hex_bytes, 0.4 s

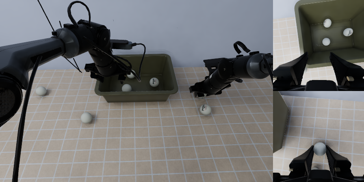R 250 495 456, -5 91 41, 99 -1 14, 39. L -95 399 441, 4 94 34, 99 0 -13, 65. Camera 519, -2 72 69, 100 2 0

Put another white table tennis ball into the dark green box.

8347F87B980280880BA7F6266447857C47EE88255C
